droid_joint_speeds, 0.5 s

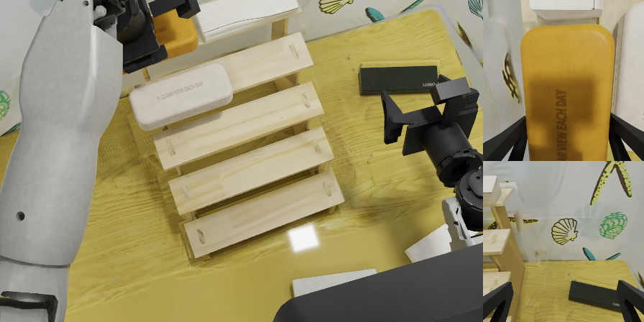R joints 30 -4 -4 126 -4 -25 1, 457 -250 307, 95 0 -32, 1 -100 2, 89. L joints 31 24 -30 -91 -51 33 90, 640 130 318, 22 -20 -95, -97 -10 -20, 69. Camera 162 101 1119, 30 -8 -95, -25 -97 0

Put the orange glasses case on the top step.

[0.00, 0.00, 0.00, 0.00, 0.00, 0.00, 0.00, 0.01, 0.05, 0.05, -0.05, 0.00, 0.09, 0.02, -0.02, 0.63]
